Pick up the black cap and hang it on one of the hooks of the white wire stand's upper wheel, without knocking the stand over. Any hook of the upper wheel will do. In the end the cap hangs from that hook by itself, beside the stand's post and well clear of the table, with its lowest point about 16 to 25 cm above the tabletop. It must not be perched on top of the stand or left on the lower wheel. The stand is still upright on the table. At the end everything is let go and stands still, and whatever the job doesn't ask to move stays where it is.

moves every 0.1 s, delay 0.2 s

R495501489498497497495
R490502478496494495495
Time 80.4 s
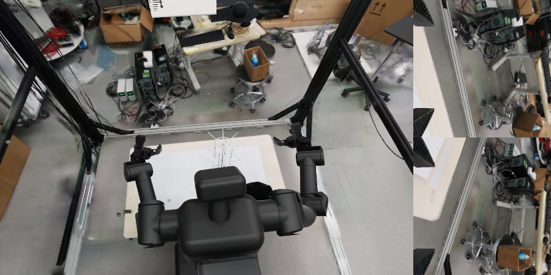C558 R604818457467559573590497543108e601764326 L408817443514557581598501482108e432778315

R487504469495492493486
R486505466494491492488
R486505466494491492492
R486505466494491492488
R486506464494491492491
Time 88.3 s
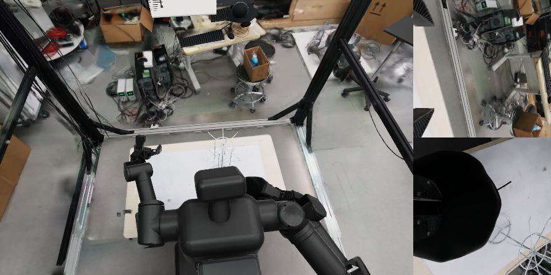C558 R561803354451579538540481590022e602728248 L408817443514557581598501482108e432778315

R506477494508506513490
R503477496508506513490
R501477497508506513490e495480492
R498477500508505513490e504480497
R496480498507503513490
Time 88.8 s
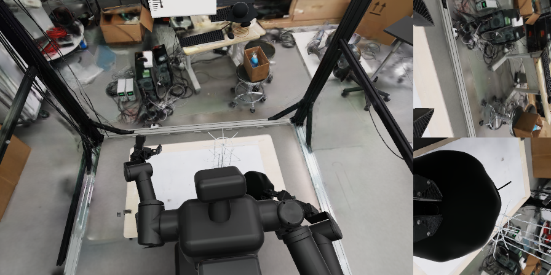C558 R561790354440558555554478581022e591723238 L408817443514557581598501482108e432778315

R493479502508504514490
R491478506509505514490e504498501
R488477509509505514490e510498505
R485479507507503514490
R490488504504501508490
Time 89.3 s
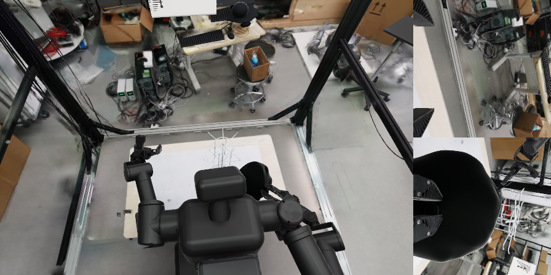C558 R558778357434532568566480573022e591720238 L408817443514557581598501482108e432778315

R496496501e503502502
hold
R498501498
R499501499
R499501499
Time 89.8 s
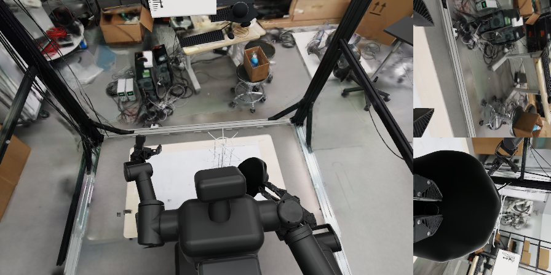C558 R556775358433524570568482571022e593721239 L408817443514557581598501482108e432778315

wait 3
R497500505
R496500511501500501490
R493498515
R492498515e517507512
R489497514e517505512
R486499511
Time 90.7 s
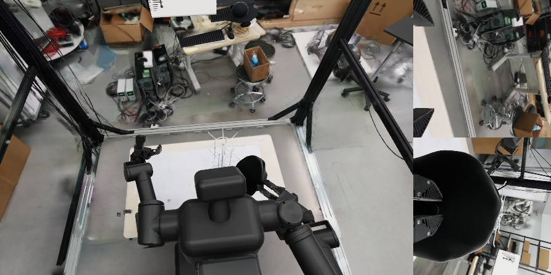C558 R554775363434524571569482570022e595724241 L408817443514557581598501482108e432778315

R491498507
R492498506
R492501507
R491500507
R495499504
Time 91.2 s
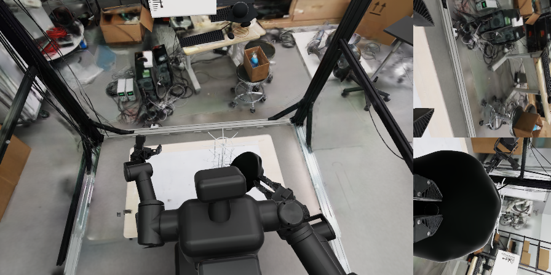C558 R550776367433524570568482571022e599726244 L408817443514557581598501482108e432778315

R496501503
R495503504
R496505504
R496505504
R497504503
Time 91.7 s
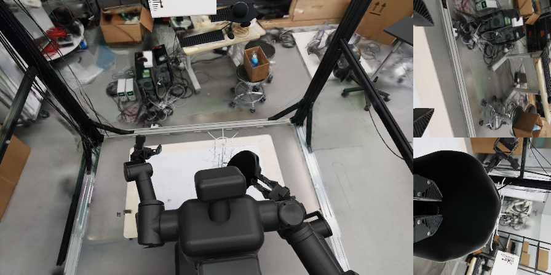C558 R548777369433523570568482571022e600729245 L408817443514557581598501482108e432778315

R499501502
hold
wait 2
R500502500
R500504500
R500505500
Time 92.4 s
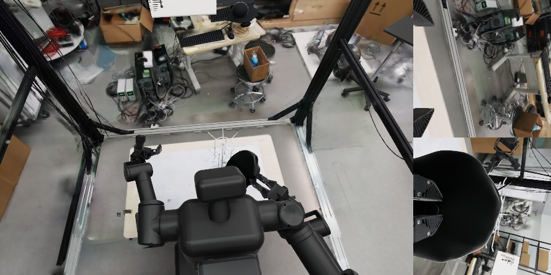C558 R547779370433524570568482571022e600731246 L408817443514557581598501482108e432778315

R500504500
R499504500
R500505500
R500500500
R500500500
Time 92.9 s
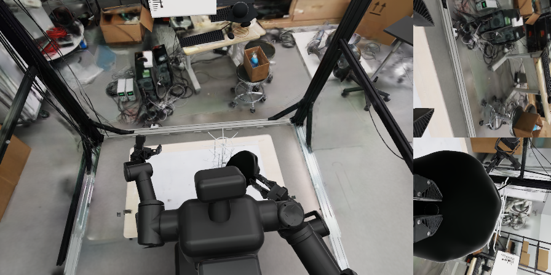C558 R547780370433523570568482571022e600732247 L408817443514557581598501482108e432778315

hold
hold
R501501499500500500528
R501501499500500500528
R503500496500500500540
